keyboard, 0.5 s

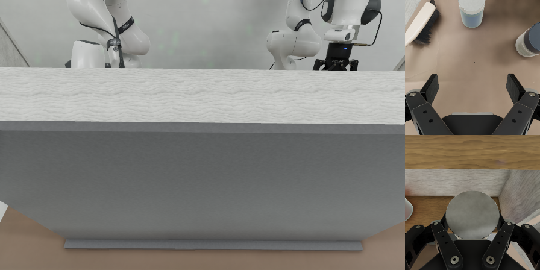R -317 591 339, -1 59 -81, -100 -1 0, 77. L 483 606 680, 0 88 -47, -100 0 1, 88. Camera 879, 1 80 60, 100 -1 0

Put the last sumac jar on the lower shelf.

R> a1 f7 s23 x40
